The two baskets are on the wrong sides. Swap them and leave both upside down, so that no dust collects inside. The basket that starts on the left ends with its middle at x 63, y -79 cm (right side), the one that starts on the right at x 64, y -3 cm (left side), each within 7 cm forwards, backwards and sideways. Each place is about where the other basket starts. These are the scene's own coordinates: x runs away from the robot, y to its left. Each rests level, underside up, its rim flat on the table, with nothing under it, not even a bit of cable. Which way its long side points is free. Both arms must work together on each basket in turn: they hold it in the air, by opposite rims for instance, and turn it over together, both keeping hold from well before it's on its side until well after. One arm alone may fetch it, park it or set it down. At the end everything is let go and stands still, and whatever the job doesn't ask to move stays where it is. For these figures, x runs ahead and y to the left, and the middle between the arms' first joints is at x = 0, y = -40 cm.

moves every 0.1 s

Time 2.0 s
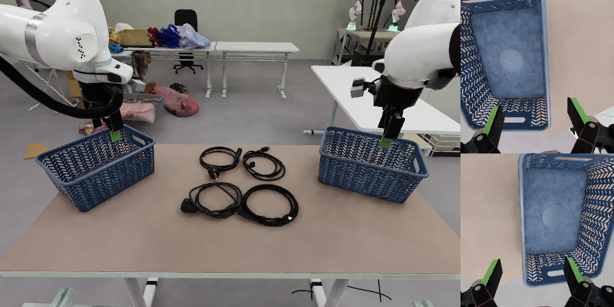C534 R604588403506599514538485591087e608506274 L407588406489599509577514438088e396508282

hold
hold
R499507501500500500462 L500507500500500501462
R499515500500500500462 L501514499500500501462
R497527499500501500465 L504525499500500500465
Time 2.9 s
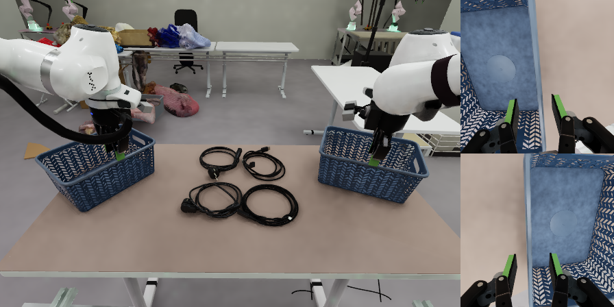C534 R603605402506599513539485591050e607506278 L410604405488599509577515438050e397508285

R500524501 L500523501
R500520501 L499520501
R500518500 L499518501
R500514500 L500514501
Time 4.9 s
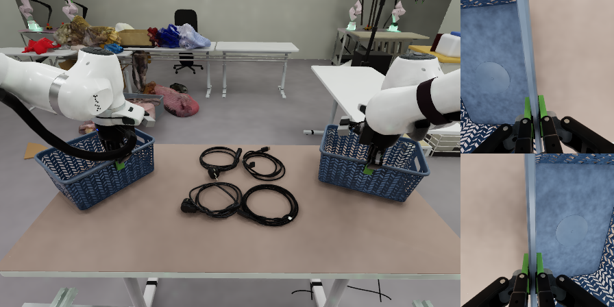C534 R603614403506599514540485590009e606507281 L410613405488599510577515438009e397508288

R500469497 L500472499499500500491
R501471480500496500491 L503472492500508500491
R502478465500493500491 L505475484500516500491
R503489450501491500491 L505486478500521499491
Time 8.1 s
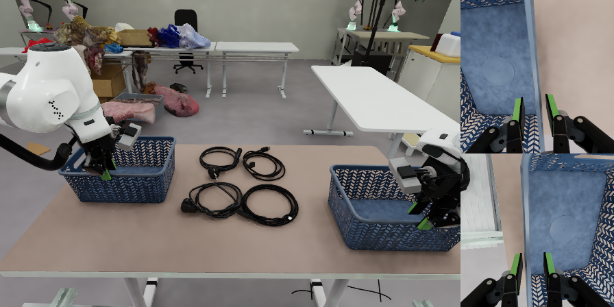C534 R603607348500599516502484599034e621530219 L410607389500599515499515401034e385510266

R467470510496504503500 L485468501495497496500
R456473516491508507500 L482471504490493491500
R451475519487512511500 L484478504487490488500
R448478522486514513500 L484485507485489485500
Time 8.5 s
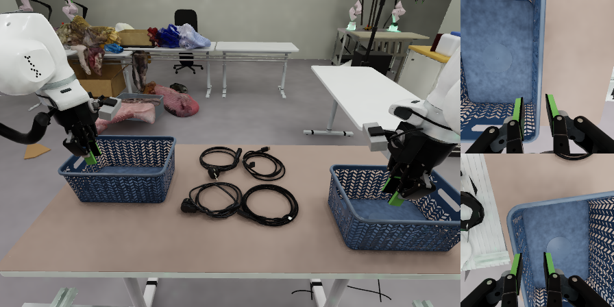C534 R586596355489599505517497598034e621519235 L402596390513599503513501401034e384510270

R447481522486515513500 L485487509485489485500
R445485521486514513500 L485488508485489485500
R445487523487513513500 L483489510485489486500
R445489524488512512500 L482491511485490485500
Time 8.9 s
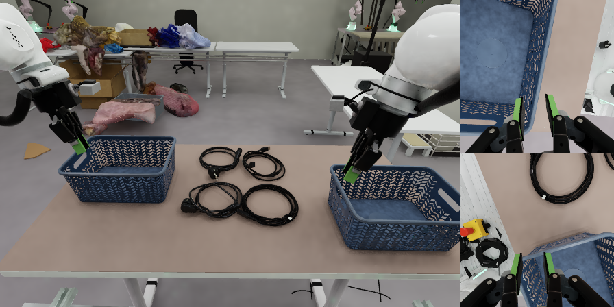C534 R563590366470595491536520591034e615509256 L394591394534593486528476407034e387509286

R445491523488512512500 L481492511485490485500
R444493523488512512500 L481494512485489485500
R445494525488512512500 L481495513486489485500
R444496525489511511500 L481496514486489485500
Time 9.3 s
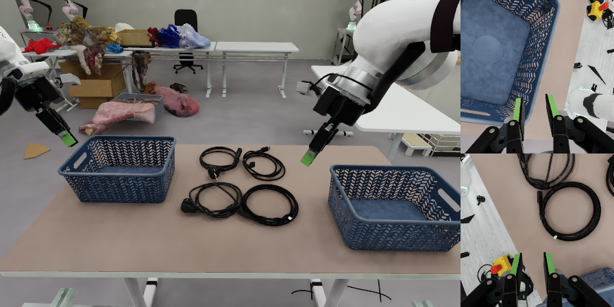C534 R540587376451586483546542578034e608507274 L386589398556579475536450421034e391513307

R444497525489511511500 L481498514486489485500
R443498525489512511500 L481499514486489485500
R444499525489512512500 L481500514486488485500
R444501525489511512500 L482501514486488485500
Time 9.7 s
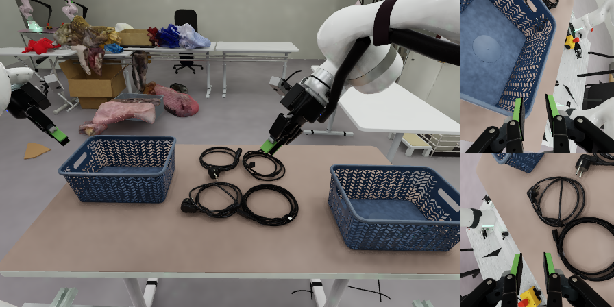C534 R517587387435573481550561561034e598508289 L377590403575560472536428441034e389524328

R444503525489511512500 L483503514486489485500
R443504525488512512500 L484506514486489484500
R443505524488513512500 L484507514486488484500
R444507524488513512500 L486507514487488485500
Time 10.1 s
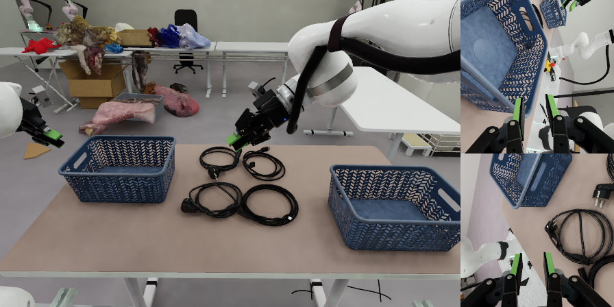C534 R494589398420558483548578540034e589513303 L370593408590537477527411464034e378537340

R444509525488514513500 L488507513487488486500
R444512524487515514500 L491510512486488485500
R446514523487515515500 L491512511487488484500
R450517521487514514500 L493515510488489485500
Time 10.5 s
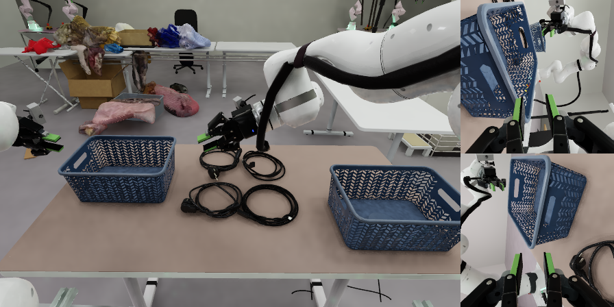C534 R472595408408538493537592514034e579521314 L366599412598513488512402488034e369546344

R453520520488514514500 L495515509488489487500
R462523514492510510500 L500518508491492490500
R470523509495506506500 L502522507495494493500
R482516505498502502500 L504520505498497497500
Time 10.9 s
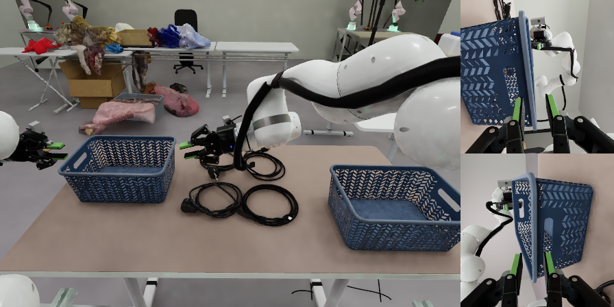C534 R459605414404527501527596500034e572530321 L365608415600501497501400500034e366552346

R488513503 L505514503
R494507500 L502505501
R496501499 L501502500
R498498499
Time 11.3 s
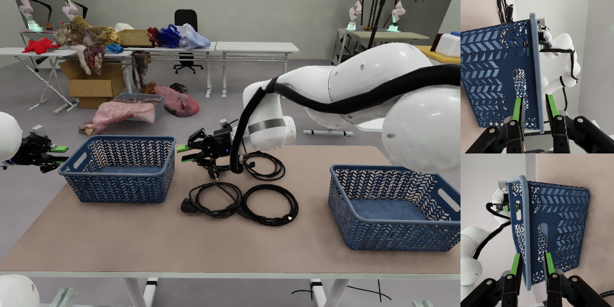C534 R457608415404527501527596500034e570532323 L366610416600501498501400501034e366553347

R499498499
R499499498
R499499498
R499499498
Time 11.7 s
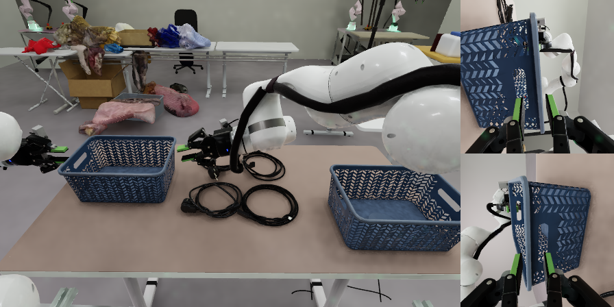C534 R457608415404527502527596500034e570532323 L366610415600500498500400500034e366553347

R499499498
R499499498
R499499498
hold
hold
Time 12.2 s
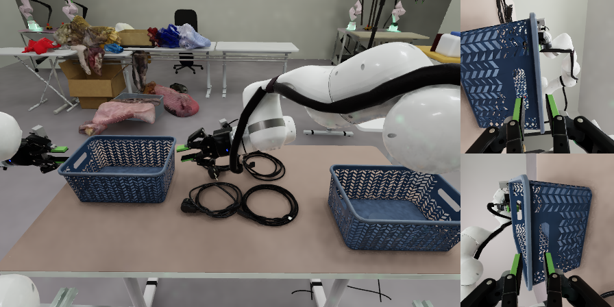C534 R456608414404526501526596500034e570532323 L366610415600500498500400500034e366552347

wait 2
R495501500 L504499500
R491502501 L507499500
R484503503 L514499501
R480504505 L517498501
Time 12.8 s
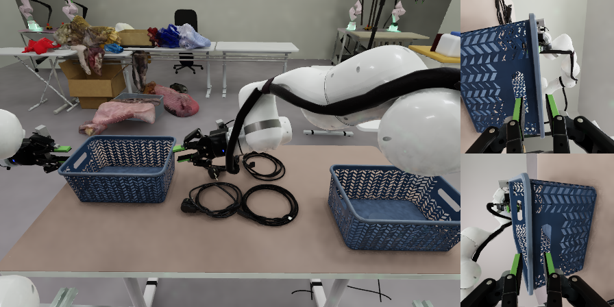C534 R452608414403526501526597500034e568534324 L370610416600500498500400500034e368551346

R478504504 L518499500
R479505503 L517500499
R483505503 L513500498
R485505503 L512500499
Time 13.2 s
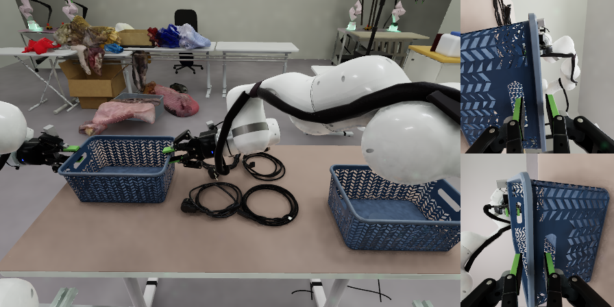C534 R445610415404526501526596500034e565538326 L376610416600500498500400500034e372548346

R490503503 L508500499
R492503502 L506500499
R496502501 L503500498
R498501501
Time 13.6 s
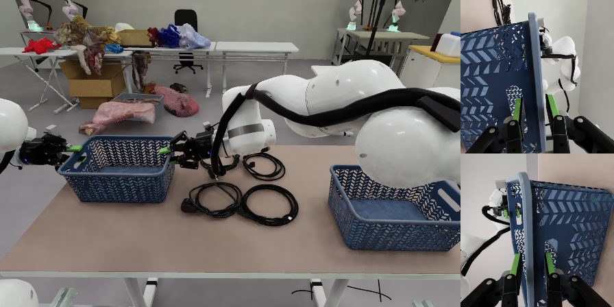C534 R442611415404526501526596500034e563540326 L378610416600500499500400500034e373546346

hold
hold
hold
hold
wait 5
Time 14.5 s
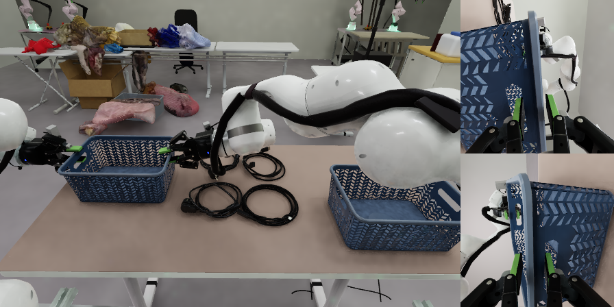C534 R442611415404526501526596500034e563540326 L378610416600500498500400500034e373546345

hold
R500500500499500500466 L500500500500500500466
R500500500499500500466 L500500500500500500466
R500493500500500500469 L500493500500500500468
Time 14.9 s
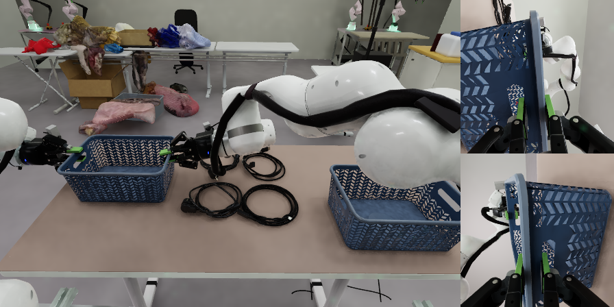C534 R442611415404527501527596499023e563540326 L378610416600500498500400500026e373546345

R499486500500500501476 L500486500500500499474
R500474500500500500476 L500474500500500499475
R500467499500500500476 L501468500500500499475
R506459501494500500490 L507460502493500499490
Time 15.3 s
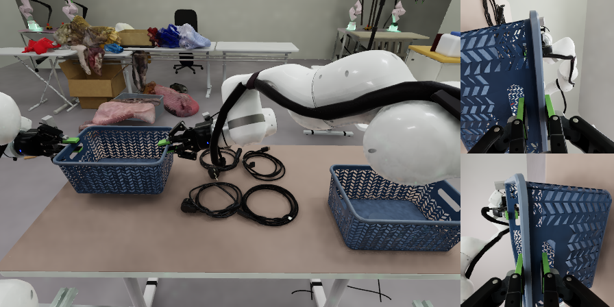C534 R442600416404527501527596497023e565537324 L378599416600500498500400502026e374541342

R513457502487500501490 L514457504486500500490
R524464505481499501490 L525464507480500500490
R530472506477499502490 L531474509476499500490
R535483507476500504490 L536486510475499499490
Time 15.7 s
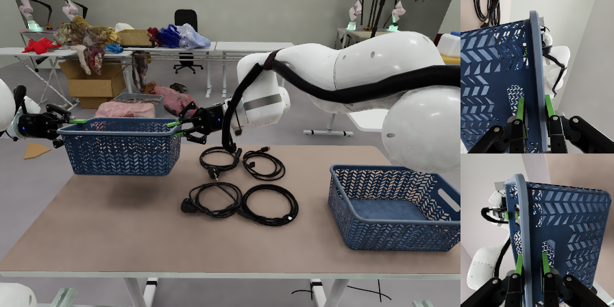C534 R453588418403524494525592469023e571532324 L388586418600501498501405532026e379533337

R536485508476502506490 L537490511475499499490
R541489508476503507490 L542494511476500499490
R545492509476503507490 L546496512476500499490
R552494511476504507490 L553499513476499500490
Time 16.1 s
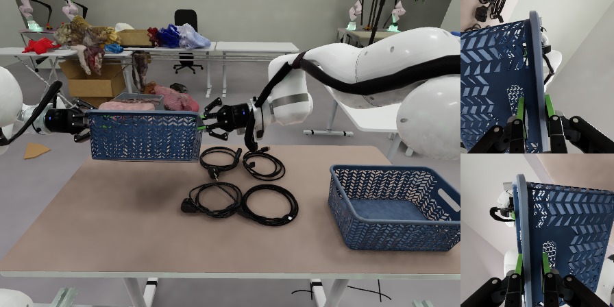C534 R471585422401514491516576437024e579530326 L407584423600500498502423564026e386529334

R555494511476505507490 L555499512476499500490
R556494511476506506490 L557498512476499500490
R555493511476506506490 L556499512476499499490
R556494512477506505490 L556500513476499499490
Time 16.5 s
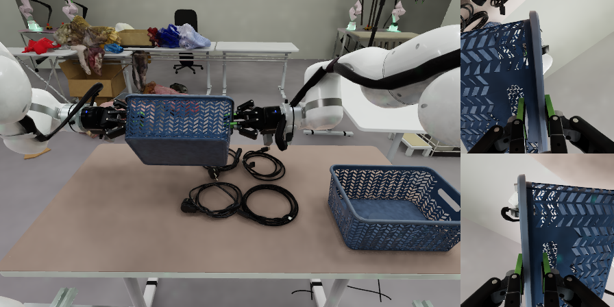C534 R495585427400504496506549413024e589528327 L431584428600500498501451587026e394526332

R556495511477506504490 L556500513476500500490
R556495511476505503490 L557499513475500500490
R556495511476504502490 L556499513475500500490
R557496511477501502490 L556500513476499500490
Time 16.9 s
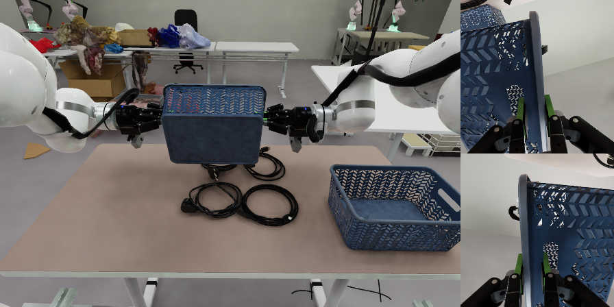C534 R519585432400501501499514401025e597527327 L455584432600500498502485599026e401526332

R557497511477500501490 L556500513476500500490
R556497512476500501490 L556501514476500500490
R556497512476500501490 L556501515476500500490
R557498511476500501490 L556501513476500501490
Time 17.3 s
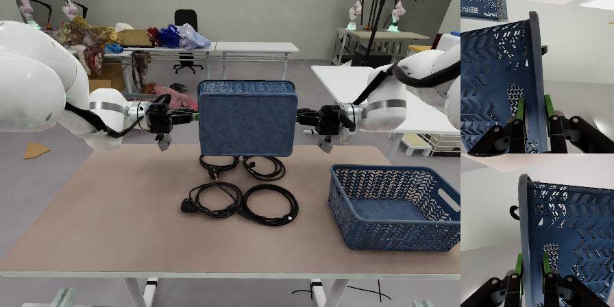C534 R543585436400501502498478403024e605529330 L479584437600500498502522598026e408528334

R557498510476500501490 L557500512476500501490
R557498508476500501490 L557500511475500500490
R557498507476500501490 L557501510475499500490
R558498505476500501490 L557501508475499500490
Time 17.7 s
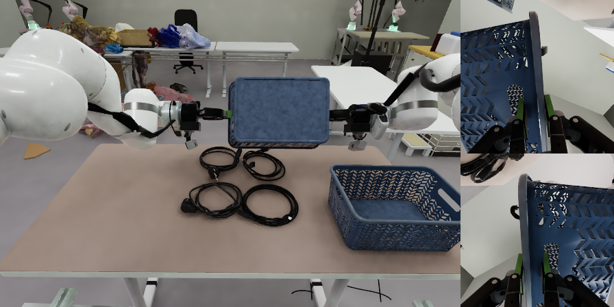C534 R567586439400501502498443418024e613533334 L504585439600500498501556583026e415532336

R558498504476500502490 L558501507475499500490
R558498503476500501490 L558501507475500500490
R558498502476500501490 L557501506475500500490
R557498501477501499490 L557502504476500500490
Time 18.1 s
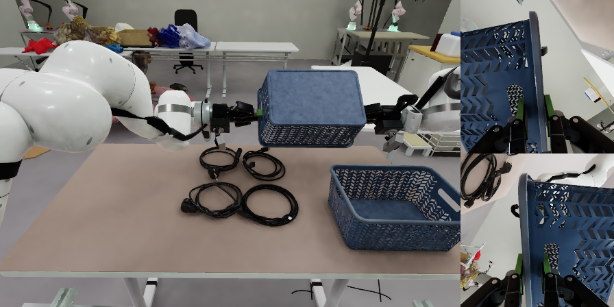C534 R592586440400501503498417444024e623539337 L528586440600500498501582557026e423538339

R557500500477502497490 L556503503476499500490
R553503500477503493490 L553505504476499500490
R549505500478503491490 L549505505477500500490
R545508500479503488490 L544506505479500500490
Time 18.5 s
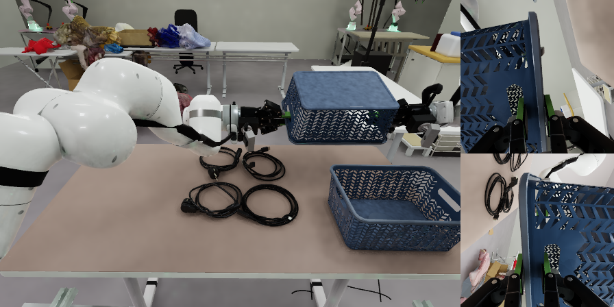C534 R614589440401513506486404476025e631544337 L550588440600500498500597525026e432547342

R544510500480502487490 L543508505479500500490
R543514499483501485490 L541511504482499501490
R541516499486501483490 L539513504486499501490
R531518499492500482490 L529515505492500500490
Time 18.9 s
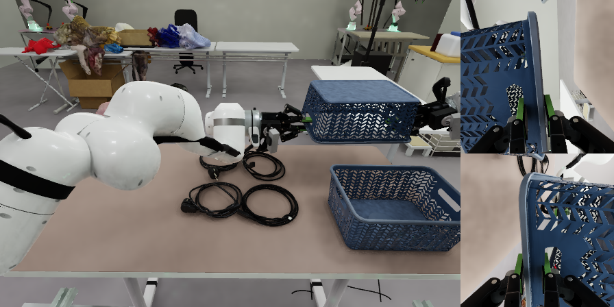C534 R631596439407537503463407500025e636550339 L567594439600501498499600502026e440560344

R522516499497500484490 L520515505497500499490
R511516500499500489490 L508515505
R505516500500500493490 L503513503
R502508499 L500506502
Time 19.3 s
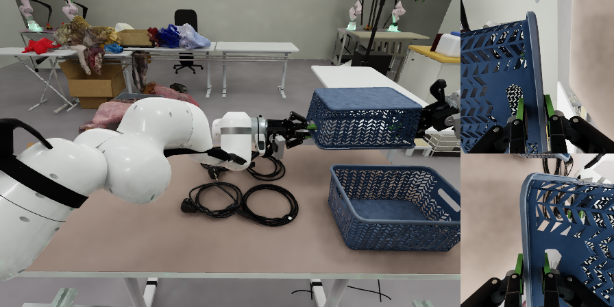C534 R635602440413550501450413502024e635551340 L571600440600501498499600500026e443568345

R501502499 L500500502
R501497498 L499497502
R501498498 L499497502
R501499498 L499498502
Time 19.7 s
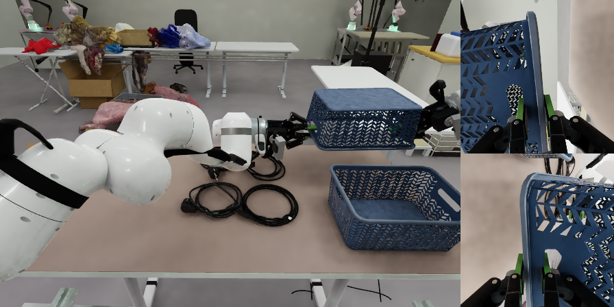C534 R635603439414551501449414502024e634551340 L571601440600501498499600500026e443568345

L499498503
L499498503
L499498503
L499498503
L498499503
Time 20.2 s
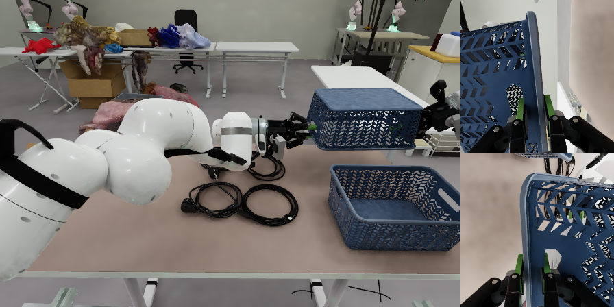C534 R636602439414550502450414502024e634551339 L572600440600501498499600500026e443568345

L498499503
L498499502
L498499502
L498499502
L498499502
L498499502
L499499502
L499499502
L499499502500500500514
L499500502500500500509
